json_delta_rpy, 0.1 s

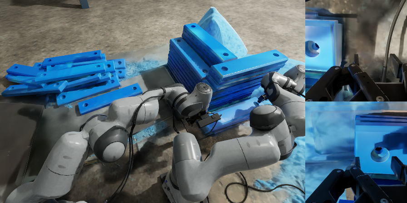R 274 -1016 120, 18 -9 -98, -5 99 -10, 53. L 252 -483 114, 0 -12 -99, -8 99 -12, 52. Camera -129 -79 944, 59 -19 -78, -30 -95 0

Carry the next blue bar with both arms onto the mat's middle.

{"right": {"position": {"x": 0.9, "y": -2.6, "z": -0.9}}, "left": {"position": {"x": 0.1, "y": -1.9, "z": -0.8}}}
